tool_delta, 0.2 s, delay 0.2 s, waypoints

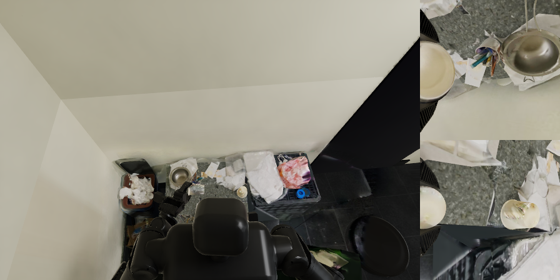R 233 1438 324, -8 78 62, 99 0 13, 48. L -102 1288 463, 38 64 67, 11 -75 65, 71. Camera 1495, 1 85 52, 100 -1 0

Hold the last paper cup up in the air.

R497500506500500500494 L500500500500501501493
